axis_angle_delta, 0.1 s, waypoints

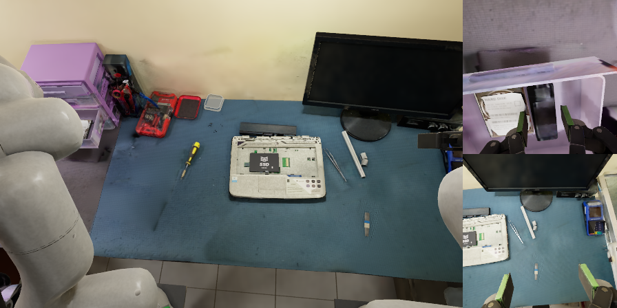R 349 -361 412, 50 -1 -87, 3 -100 2, 88. L 540 704 108, 7 0 -100, -5 100 0, 49. Camera -3 -5 983, 47 10 -88, 9 -99 -7

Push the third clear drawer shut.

right gripper: 8.8
left position: -1.1 -0.2 4.9; rotation: 0.03 -0.42 -0.91 0.3; gripper: 4.7
